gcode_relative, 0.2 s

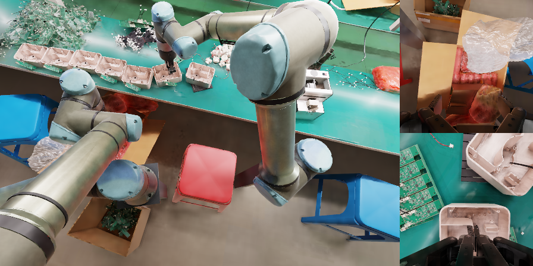R 520 136 32, 0 0 -100, -97 -23 0, 3. L 272 438 53, 8 20 -98, 35 91 22, 87. Camera -87 121 790, 34 -11 -94, -13 -99 7

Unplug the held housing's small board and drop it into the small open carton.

T1 G91 G1 X-0.2 Y-0.3 Z19.5 A0.0 B0.0 C0.0 S0.0
T2 G91 G1 X22.0 Y-22.4 Z18.9 A-0.8 B-3.9 C-5.5 S87.6
